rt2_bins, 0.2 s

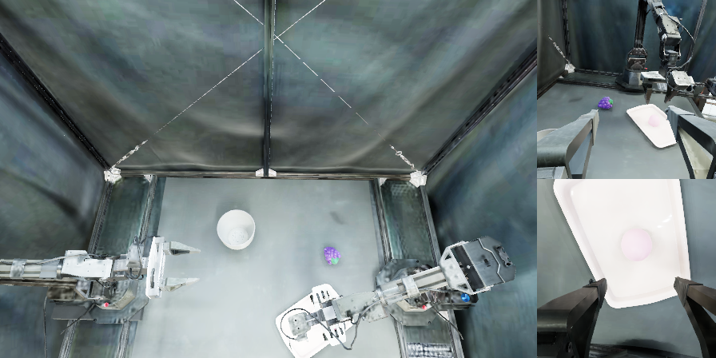R -83 -170 99, -1 6 -100, 96 28 1, 67. L 22 181 284, 7 -100 2, -99 -7 13, 67. Camera -163 13 1135, 46 -2 -89, 1 -100 2

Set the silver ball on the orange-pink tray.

0 128 129 128 128 128 128 2 128 128 128 128 128 128 0
